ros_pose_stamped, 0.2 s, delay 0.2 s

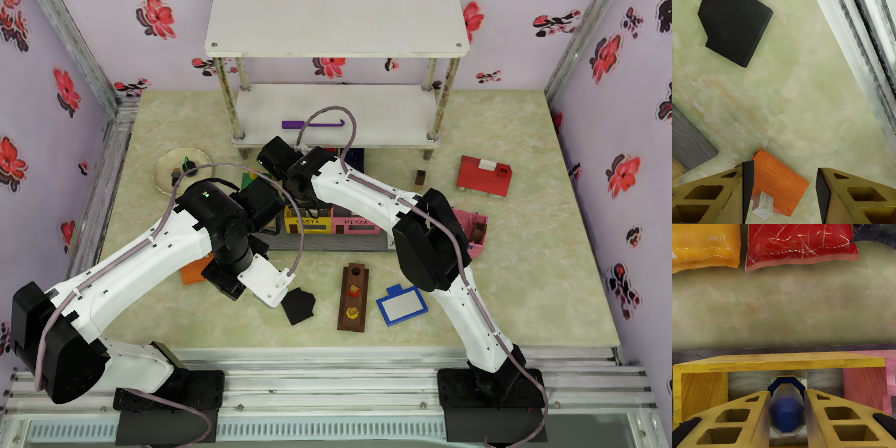R 395 45 81, 45 -1 -89, -3 -100 0, 16. L 162 154 168, 0 0 -100, -84 55 0, 34. Camera -166 -4 952, 49 -1 -87, -1 -100 0
right_pose: {position: {x: 0.3946, y: 0.0449, z: 0.0814}, orientation: {x: 0.973, y: -0.012, z: 0.232, w: 0.003}}
right_gripper: {position: 0.0157}
left_pose: {position: {x: 0.1622, y: 0.1543, z: 0.1677}, orientation: {x: -0.476, y: 0.879, z: 0.000, w: 0.002}}
left_gripper: {position: 0.0340}

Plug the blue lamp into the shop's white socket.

right_pose: {position: {x: 0.3952, y: 0.0413, z: 0.0571}, orientation: {x: 0.973, y: -0.012, z: 0.232, w: 0.003}}
right_gripper: {position: 0.0000}
left_pose: {position: {x: 0.1622, y: 0.1543, z: 0.1678}, orientation: {x: -0.476, y: 0.879, z: -0.001, w: 0.003}}
left_gripper: {position: 0.0336}
